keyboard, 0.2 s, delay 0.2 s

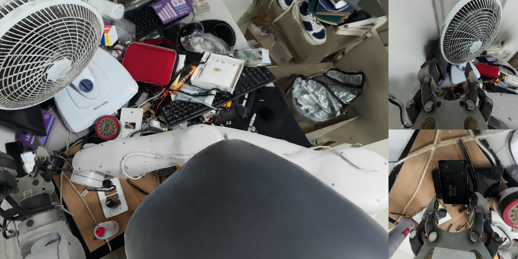R -343 972 101, -34 94 7, 23 1 97, 75. L -361 596 104, -40 4 91, 91 0 40, 60. Camera 1009, 0 97 23, 100 0 0

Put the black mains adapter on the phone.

R> d8 r22 s2 L> z2
